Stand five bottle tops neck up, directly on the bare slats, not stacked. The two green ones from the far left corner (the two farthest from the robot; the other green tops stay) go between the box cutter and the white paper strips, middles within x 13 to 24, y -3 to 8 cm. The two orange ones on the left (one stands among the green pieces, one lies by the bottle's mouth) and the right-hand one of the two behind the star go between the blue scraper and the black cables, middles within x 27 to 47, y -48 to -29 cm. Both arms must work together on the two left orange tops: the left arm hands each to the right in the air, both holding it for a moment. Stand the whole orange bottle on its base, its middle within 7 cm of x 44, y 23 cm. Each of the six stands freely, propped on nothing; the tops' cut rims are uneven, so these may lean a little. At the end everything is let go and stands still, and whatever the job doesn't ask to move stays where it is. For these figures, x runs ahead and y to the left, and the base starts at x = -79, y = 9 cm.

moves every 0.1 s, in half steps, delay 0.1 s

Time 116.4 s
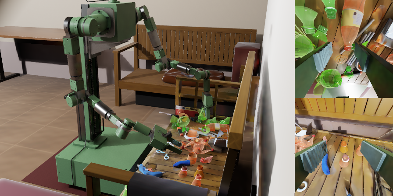C520 R542695585588548495494501400068e412644638 L602711725510599487498487401047e532633788 E500545

L564494533518518473500e516490516
L536494517511512483500e511494507
L512498504504504494500e503498503
hold
hold
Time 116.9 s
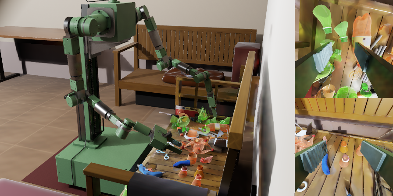C520 R542695585588548495494501400068e412644638 L614711731527596496485501401047e535631791 E500545

hold
hold
L506510498500496500495
L509522497502494499495
L509526497504492499500
L509524497502492499500
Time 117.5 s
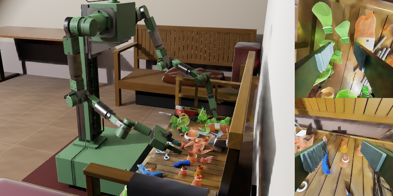C520 R542695585588548495494501400068e412644638 L615714731527596499488502401043e536631789 E500545

L509518495503496501500
L509518497503494501500
L511522496502492499500
L509526497504492499500
L511524494504494499500
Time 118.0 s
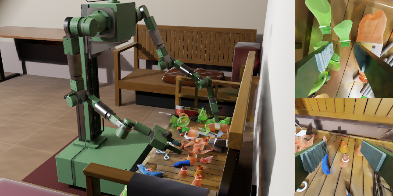C520 R542695585588548495494501400068e412644638 L618720731527596503495505400043e538629782 E500545

L509516495502496499500
L508518497
L508524499
L508526499
L508526499
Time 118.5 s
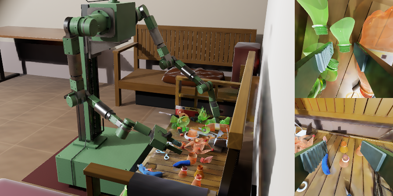C520 R542695585588548495494501400068e412644638 L620726730527596505497506400043e540626776 E500545

L508526499
L508522499
L506510498500500500495
L502502499500500500495
L500500500500500500492
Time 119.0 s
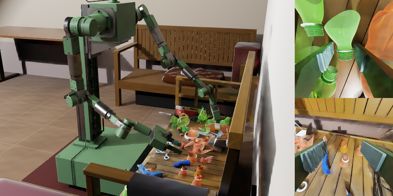C520 R542695585588548495494501400068e412644638 L621732731527596505498506400040e542623771 E500545

L500500500500500500492
L500500500500500500492
L500500500500500500492
L500500500500500500492
L500500500500500500492
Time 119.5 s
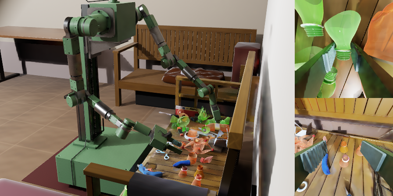C520 R542695585588548495494501400068e412644638 L622732730527596505498506400029e542623771 E500545

L500500500500500500495
L500500500500500500495
L507462496500500500506
L512422492
L500412487
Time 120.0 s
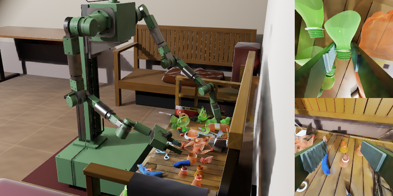C520 R542695585588548495494501400068e412644638 L622725728527596505498505400029e542624773 E500545

L485418486
L479420488
L480416484
L480418484
L480414484
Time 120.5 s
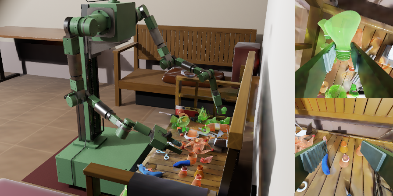C520 R542695585588548495494501400068e412644638 L619701724528596504497505400029e541626779 E500545

L482416483
L482416483
L482414483
L482414483
L490452489
